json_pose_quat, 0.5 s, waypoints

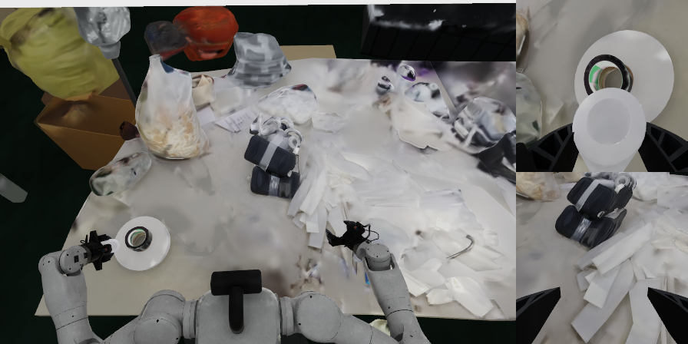R 359 -409 233, 75 32 -58, 38 -92 -2, 89. L 310 541 238, 49 -15 -86, -87 -18 -46, 52. Camera -84 -40 1416, 53 -3 -85, -4 -100 1
{"right": {"position": [0.359, -0.409, 0.233], "rotation": [0.098, -0.873, -0.168, -0.447], "gripper": 0.089}, "left": {"position": [0.310, 0.541, 0.238], "rotation": [0.106, -0.728, 0.632, -0.242], "gripper": 0.052}}

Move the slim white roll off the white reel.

{"left": {"position": [0.224, 0.598, 0.139], "rotation": [0.229, -0.476, 0.848, -0.034], "gripper": 0.012}}
